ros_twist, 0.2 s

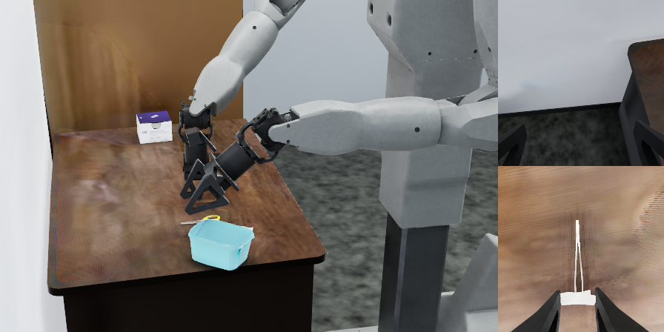R 534 -179 29, 0 0 -100, 8 100 0, 28. L 598 290 240, 79 8 -61, -1 -99 -15, 89. Base. Camera 713 1591 883, -16 -90 -40, -98 18 0

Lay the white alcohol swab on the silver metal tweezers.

right_twist: {linear: {x: -0.065, y: -0.010, z: -0.056}, angular: {x: -0.07, y: 0.06, z: 0.08}}
right_gripper: {position: 0.023}
left_twist: {linear: {x: 0.000, y: 0.000, z: 0.000}, angular: {x: 0.00, y: 0.00, z: 0.00}}
left_gripper: {position: 0.089}
cmd_vel: {linear: {x: 0.000, y: 0.000}, angular: {z: 0.00}}
